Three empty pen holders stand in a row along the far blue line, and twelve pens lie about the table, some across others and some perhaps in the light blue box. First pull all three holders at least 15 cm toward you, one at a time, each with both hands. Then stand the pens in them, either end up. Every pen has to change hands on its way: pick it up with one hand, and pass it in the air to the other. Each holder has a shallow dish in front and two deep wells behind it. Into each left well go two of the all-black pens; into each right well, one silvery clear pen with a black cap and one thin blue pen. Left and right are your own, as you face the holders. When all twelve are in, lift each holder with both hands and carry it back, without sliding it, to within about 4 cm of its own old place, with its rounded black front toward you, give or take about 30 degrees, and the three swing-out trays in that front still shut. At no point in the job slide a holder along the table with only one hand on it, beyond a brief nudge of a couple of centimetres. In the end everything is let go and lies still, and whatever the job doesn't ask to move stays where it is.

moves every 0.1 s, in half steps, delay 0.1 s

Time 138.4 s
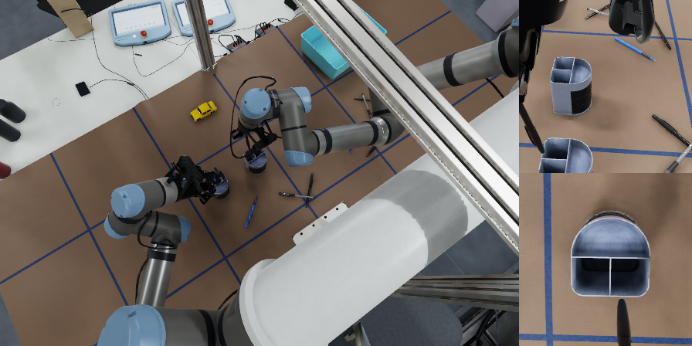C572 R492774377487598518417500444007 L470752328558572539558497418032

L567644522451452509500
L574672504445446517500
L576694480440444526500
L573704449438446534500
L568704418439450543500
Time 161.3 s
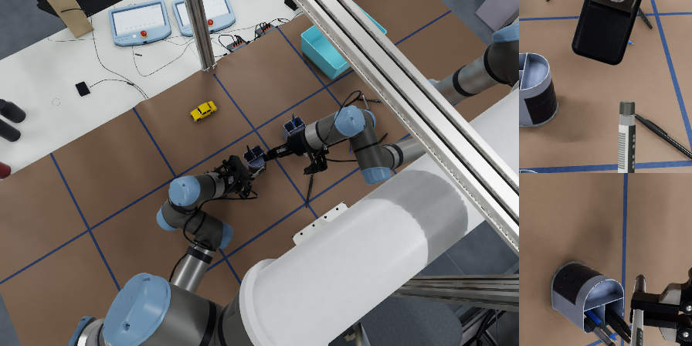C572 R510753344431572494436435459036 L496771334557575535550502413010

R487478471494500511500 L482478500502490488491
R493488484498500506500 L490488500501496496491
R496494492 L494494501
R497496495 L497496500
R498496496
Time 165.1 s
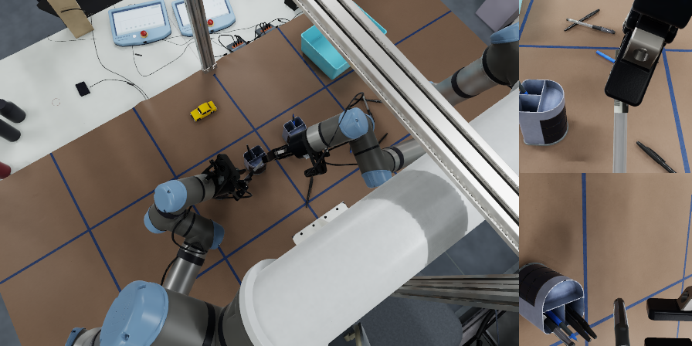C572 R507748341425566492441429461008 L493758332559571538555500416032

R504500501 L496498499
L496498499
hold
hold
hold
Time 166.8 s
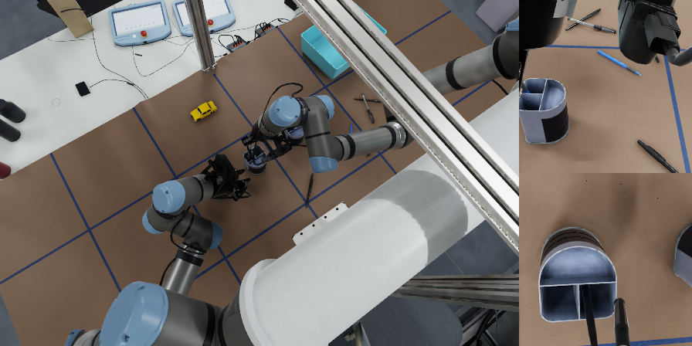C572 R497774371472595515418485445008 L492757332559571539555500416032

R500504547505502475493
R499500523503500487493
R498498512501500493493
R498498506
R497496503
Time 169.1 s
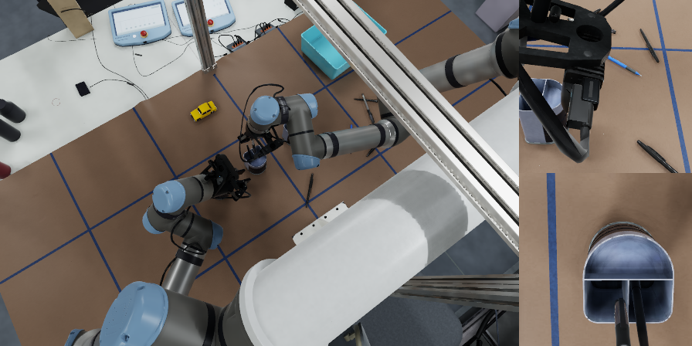C572 R497785377486597518416498445008 L493757332559571539555500416032

R508552494
R507552495
R507552495
R507552495
R507552495
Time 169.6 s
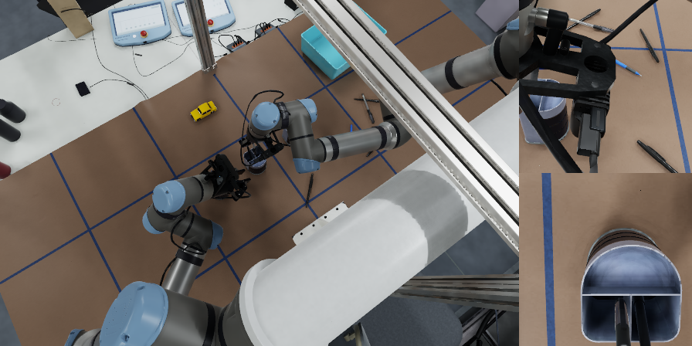C572 R498792376486597518416498445008 L493757332559571539555500416032

R508552494
R508552494
R508552494
R509550495
R509550495
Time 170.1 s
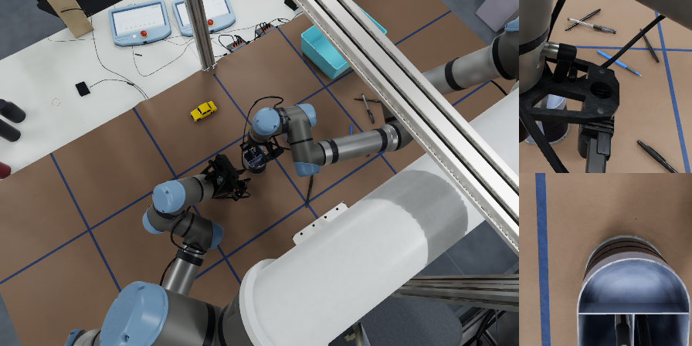C572 R498799375486597518416498445008 L493757332559571539555500416032

R508548496
R508546496
R505536497
R504526498
R504516498500500500514
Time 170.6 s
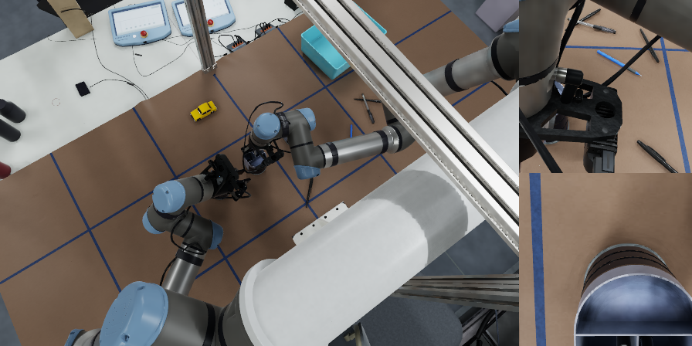C572 R499805375486597518416498445008 L493757332559571539555500416032

R504510501500500500508
R504508501500500500508
R504506501500500500508
R503490500500500500505
R503472500
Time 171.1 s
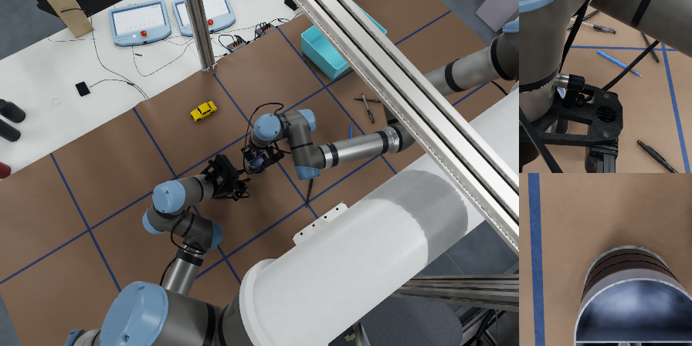C572 R499807375486597518416498445017 L493757332559571539555500416032

R511434496500504500517
R522400492497508500517
R548390485492522501517
R570390478487534500517
R561416480489530501509
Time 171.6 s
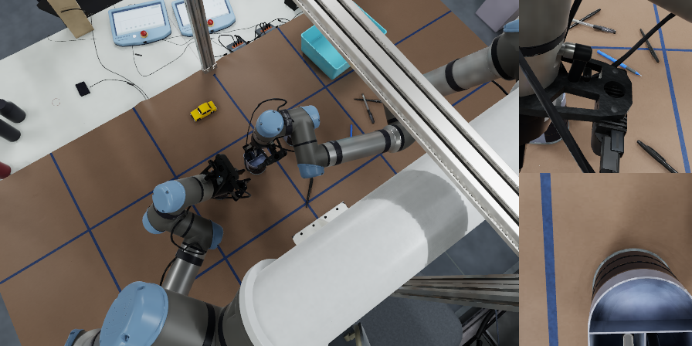C572 R502798374487598517414498449027 L493757332559571539555500416032

R549446488492524501500
R529468493494514501500
R515482497497508500500
R506490499
R502492501
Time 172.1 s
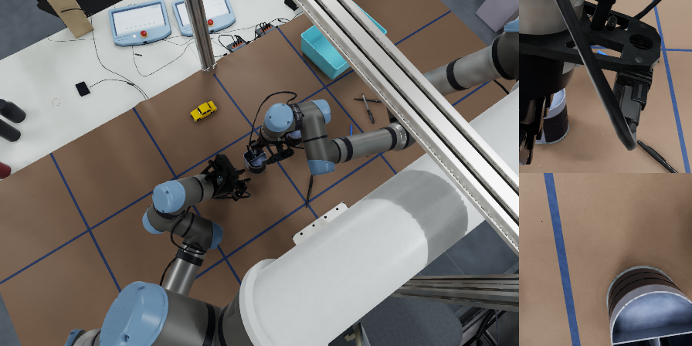C572 R509790371489598514409496459032 L493757332559571539555500416032

R502494501
R499496502
hold
hold
hold
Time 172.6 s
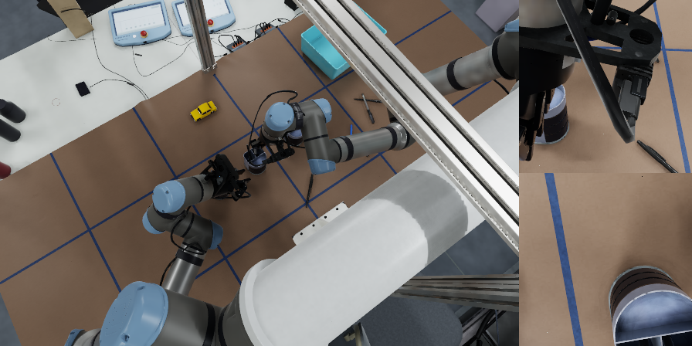C572 R509789372489598514409496460032 L493757332559571539555500416032

hold
R505506497500502500500
R525520489497510500500
R558542478493522499500
R596566465488536498500
R633584455484550497500
R664594446480560496500
R687596440479566493500
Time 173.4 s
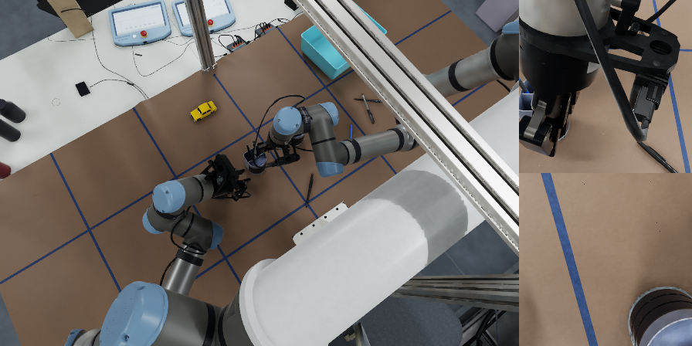C572 R519796368491599512404494472032 L493757332559571539555500416032

R700590440479570493500
R699578441481570492500
R687564447482564490500
R662548455486556491500
R623532467489542491500
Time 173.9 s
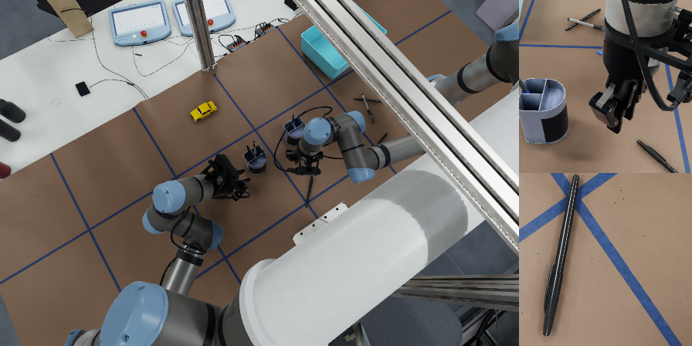C572 R547808360497600504400496507032 L493757332559571539555500416032

R583520478494528495500
R550510487495516496500
R528506492498508499500
R515502494
R508502496
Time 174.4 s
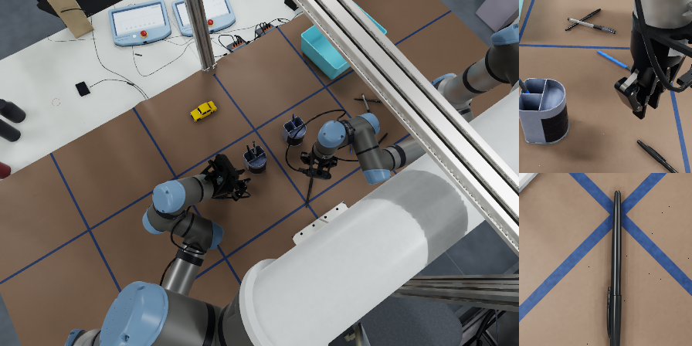C572 R559811357500600500402500522032 L493757332559571539555500416032

R504502498
hold
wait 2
L502500501503500500500
L506500505506504502500
L514500511512508507500
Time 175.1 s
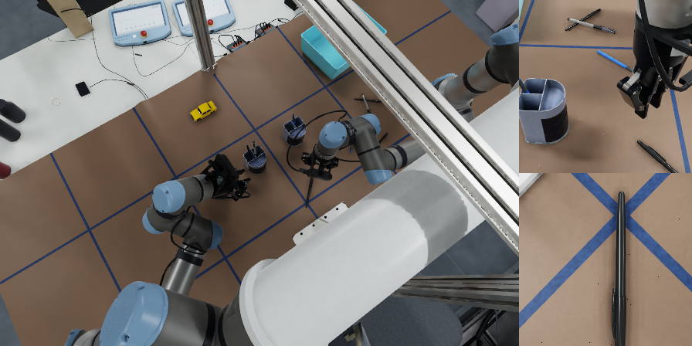C572 R559812356500600500403500522032 L493757332559571539555500416032

L523502519518514512500
L534502525526520519500
L543500533532526524500
L552498538538532529500
L558498543544538534500
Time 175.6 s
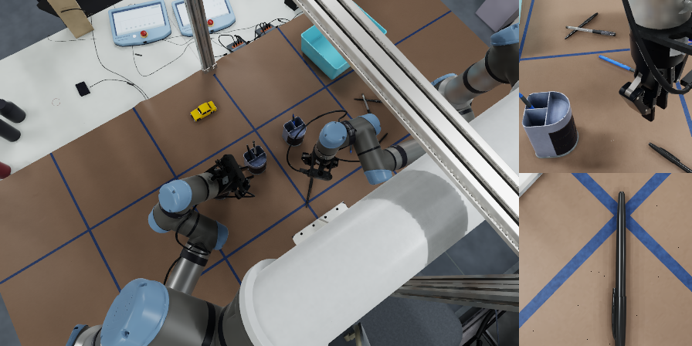C572 R559812356500600500403500522032 L496757335557571542548513413032

L564496545549542538500
L568494546552544543500
L571492546554548547500
L574490543556548552500
L573488540556550554500
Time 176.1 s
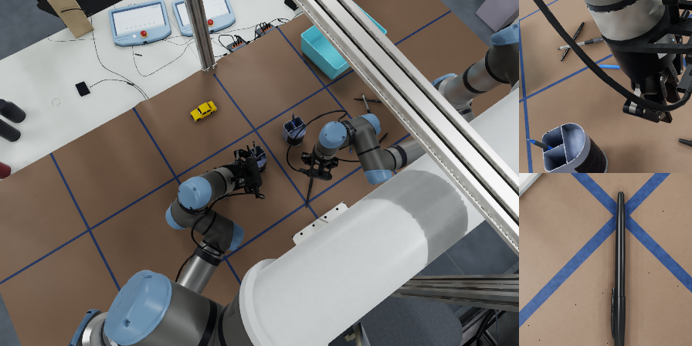C572 R559812356500600500403500522032 L505757342552570548523543413032

L573486537558550556500
L570484535557550557500
L568482530554550557500
L564482527549548556500
L559480523545544555500
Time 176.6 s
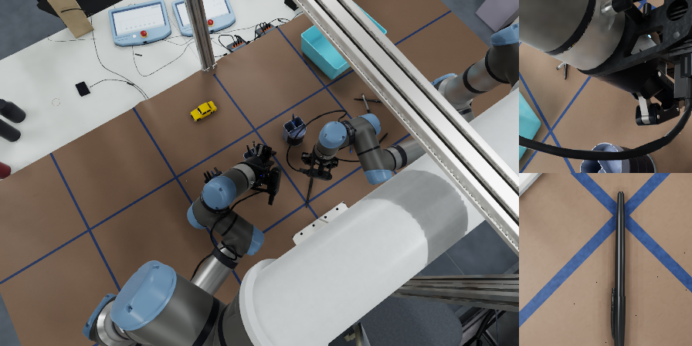C572 R559812356500600500403500522032 L515755348545569556485568428032

L554480519542542553500
L548480514537538549500
L542482512534534544500
L536484507528528539500
L529488506521522531500
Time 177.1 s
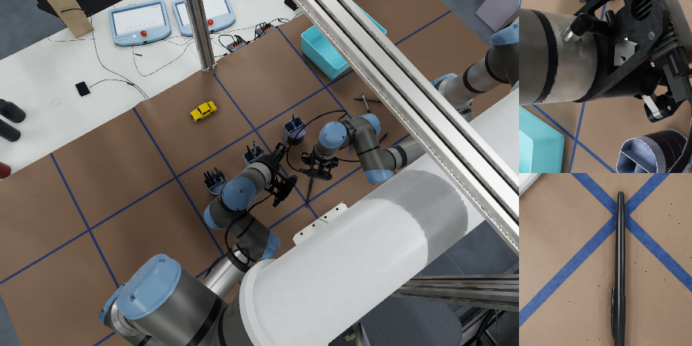C572 R559812356500600500403500522032 L523752351539568562453573450032

L522490502516516521500
L514494501510510513500
L510496500506506508500
L506498499503504505500
L504498498
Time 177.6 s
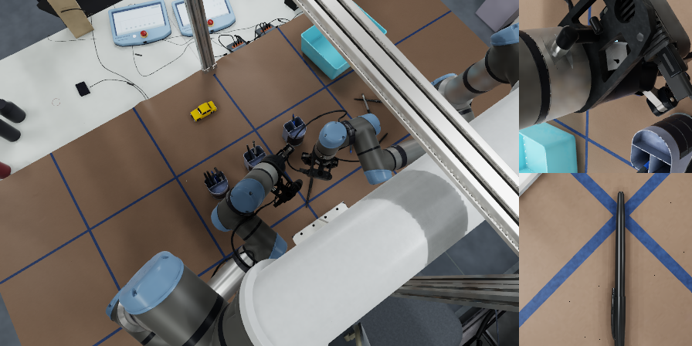C572 R559812356500600500403500522032 L526750351537567565442571460032

hold
hold
hold
hold
hold
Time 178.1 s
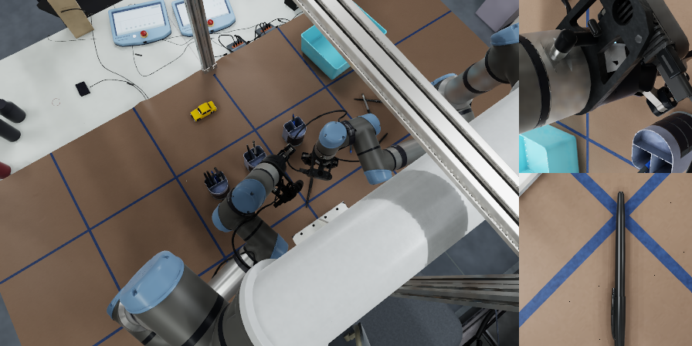C572 R559812356500600500403500522032 L526750351537567565440570462032

hold
R501508493
R499516486
R498524480
R496532476
R495534475
R493534474
R492534472
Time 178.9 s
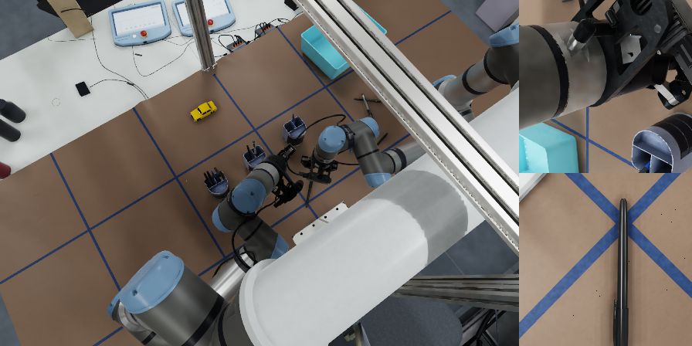C572 R559815354500600500403500522032 L526750351537567565440570461032

R492534472
R493536471
R493536471
R493536471
R493536471
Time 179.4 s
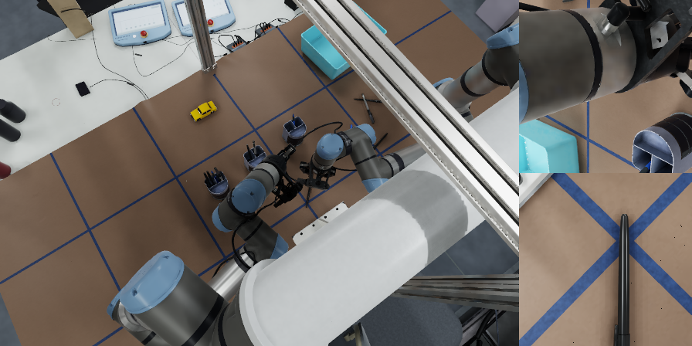C572 R558820350500600500403500522032 L526750351537567565440571461032

R492534472
R492534472
R492534472
R492534472
R494526476
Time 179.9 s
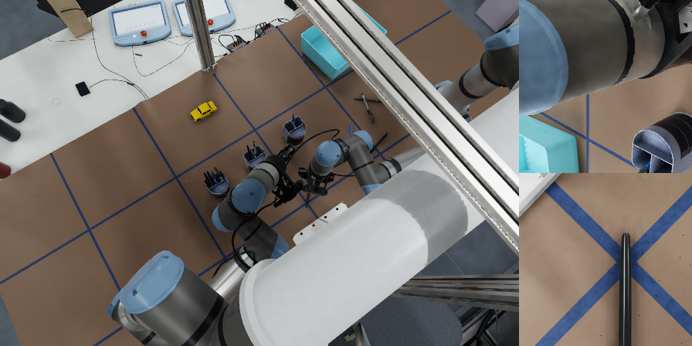C572 R558825346500600500403500522032 L526750351537567565440570461032

R494526479
R494524482
R494524482
R496522483
R496522486
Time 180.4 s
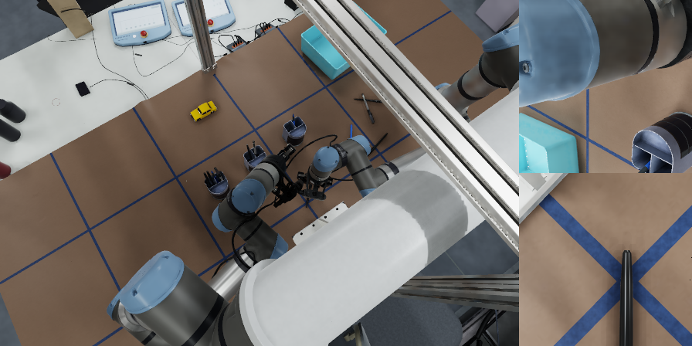C572 R557830343500600500403500522032 L526750351537567565440570461032

R496520486
R496518489
R496514492
R496514492
R497514495
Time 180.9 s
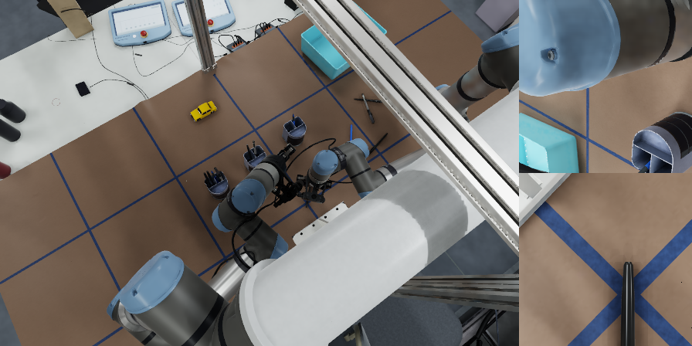C572 R556832341500600500403500522032 L526750351537567565440570461032

R497514495
R498512496
R498512496
R498510496
R497510497
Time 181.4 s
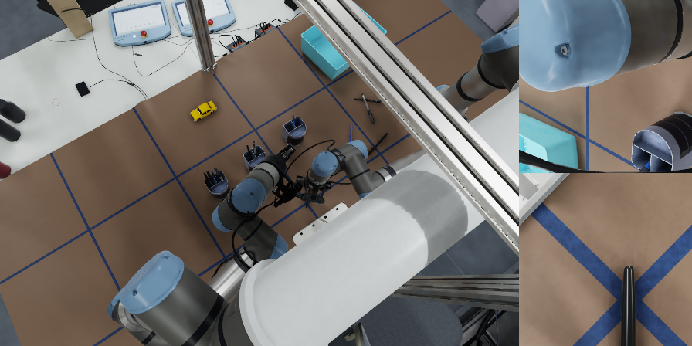C572 R556834341500600500403500522032 L526750351537567565440570461032

R497510497
R498508499
R498506499
R498506499
R498506499
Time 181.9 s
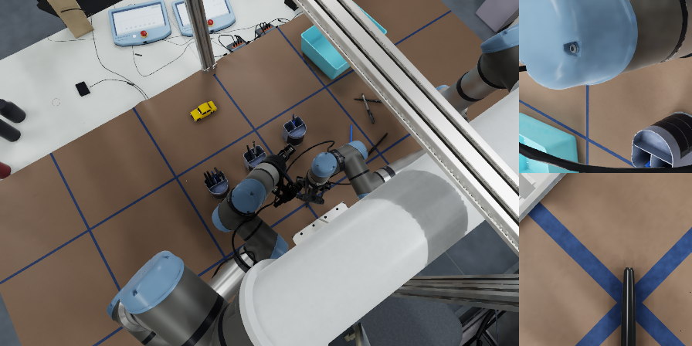C572 R556836341500600500403500522032 L526750351537567565440570461032

R498508499
R498508499
R498510499
R498510499
R498508499
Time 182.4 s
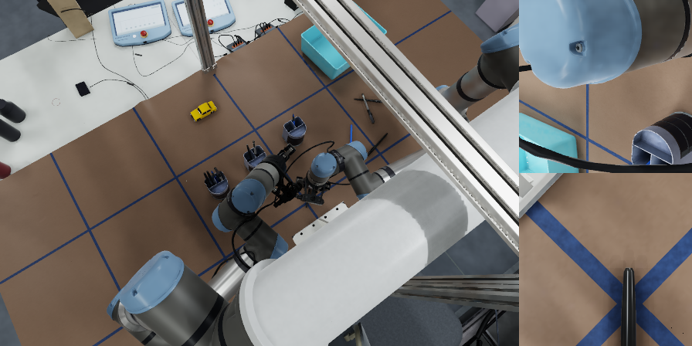C572 R556837341500600500403500522032 L526750351537567565440570461032

R498506499
R500504497
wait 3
R500500500
R500502500
hold
R500504500
R500504500
R500506500
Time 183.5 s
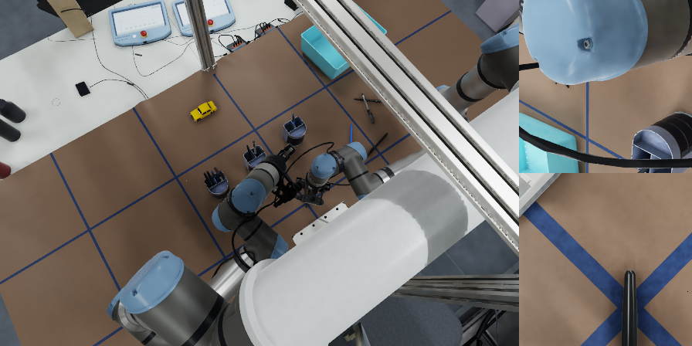C572 R556838340500600500403500522032 L526750351537567565440570461032

R500506500
R499506502
R499506502
R500504500
R500504500
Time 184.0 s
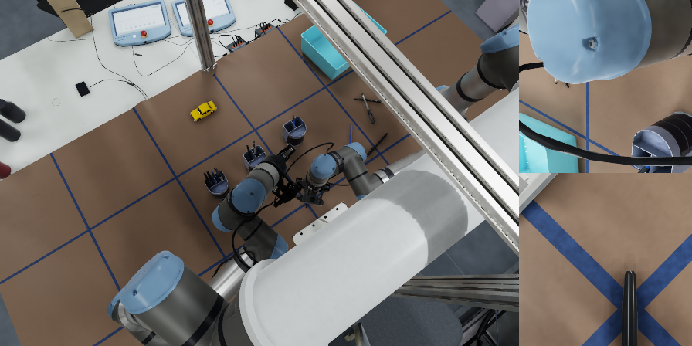C572 R556839340500600500403500522032 L526750351537567565440570461032

R500504500
R500506500
R500500500
hold
R502498501
R502496501
R502494501
R503492500
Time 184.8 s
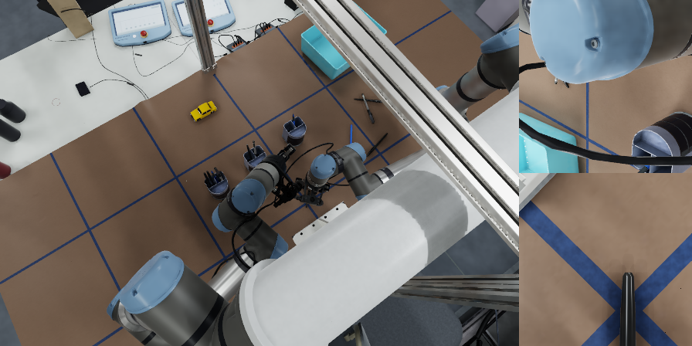C572 R556839340500600500403500522032 L526750351537567565440570461032

R502492501
R500494500
R502496501
hold
hold
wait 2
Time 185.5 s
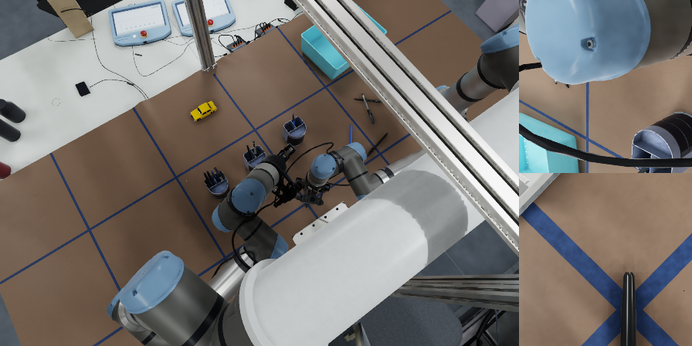C572 R556838340500600500403500522032 L526750351537567565440570461032

hold
hold
R502502501500502500485
R500502500500502500485
R500502500500502500485
hold
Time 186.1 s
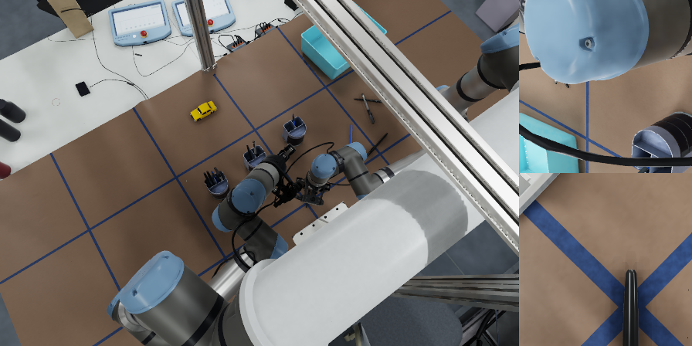C572 R556838340500600500403500523029 L526750351537567565440570461032

R500502500500500500488
hold
hold
hold
hold
